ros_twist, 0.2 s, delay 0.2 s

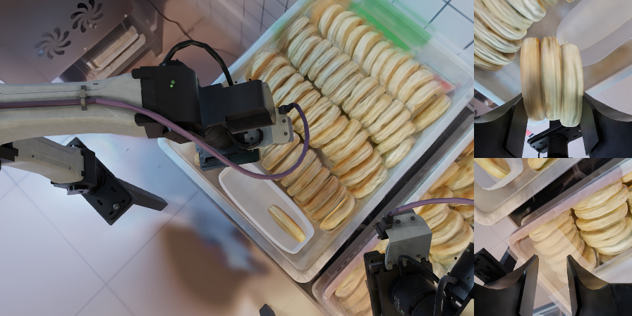R 255 -230 199, 21 30 -93, 84 -55 1, 33. L 239 125 170, 26 -18 -95, -64 -77 -3, 53. Camera 149 -7 795, 15 15 -98, 70 -72 0

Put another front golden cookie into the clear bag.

right_twist: {linear: {x: -0.002, y: -0.004, z: 0.000}, angular: {x: 0.01, y: 0.00, z: 0.00}}
right_gripper: {position: 0.034}
left_twist: {linear: {x: 0.004, y: -0.058, z: 0.013}, angular: {x: 0.01, y: 0.00, z: -0.70}}
left_gripper: {position: 0.050}
